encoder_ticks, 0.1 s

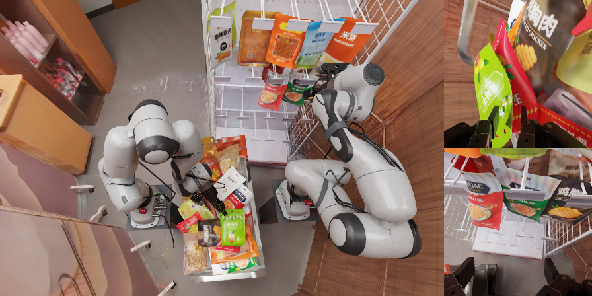R joints -4 -63 -8 -160 -1 126 -9, 354 -453 516, 49 2 -87, 0 -100 -3, 88. L joints -58 27 -20 -151 -111 133 -101, -91 -11 111, -68 -47 -56, 34 47 -81, 30. Camera -244 9 1275, 42 -3 -91, -5 -100 1
2007,1336,1959,225,2034,3484,1950,88,1385,2357,1824,326,781,3564,894,30

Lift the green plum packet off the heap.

2007,1336,1959,225,2034,3484,1950,88,1386,2369,1828,330,774,3559,925,30
